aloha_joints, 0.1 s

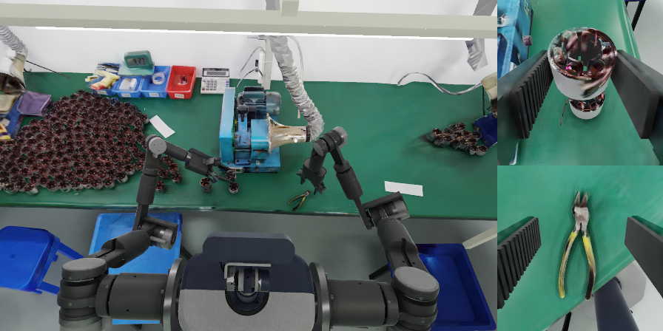R joints -41 78 61 -96 31 130 79, 493 -252 76, 10 -9 -99, -69 -72 -1, 61. L joints -122 -97 102 -96 -54 104 53, 518 87 112, -3 -79 -61, -100 5 -1, 42. Camera -108 4 1187, 53 0 -85, 3 -100 1
[-2.129, -1.696, 1.786, -1.674, -0.941, 1.819, 0.920, 0.57, -0.718, 1.359, 1.070, -1.682, 0.536, 2.268, 1.373, 0.82]

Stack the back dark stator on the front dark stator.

[-2.086, -1.668, 1.837, -1.671, -0.955, 1.749, 0.933, 0.00, -0.718, 1.359, 1.070, -1.682, 0.536, 2.268, 1.373, 0.85]
